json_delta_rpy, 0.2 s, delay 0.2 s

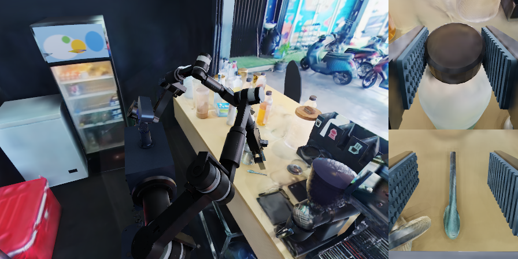R 555 -129 77, 36 -24 -90, -55 -84 0, 48. L 586 98 232, 80 -6 -60, -8 -100 -1, 36. Base. Camera 57 -686 753, 23 78 -58, 96 -28 0

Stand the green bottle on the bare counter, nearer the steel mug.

{"right": {"grip": 0.61}, "left": {"position": {"x": 0.3, "y": 0.5, "z": 2.0}, "rotation": {"roll": 0.1, "pitch": 0.0, "yaw": 0.1}, "grip": 0.73}}
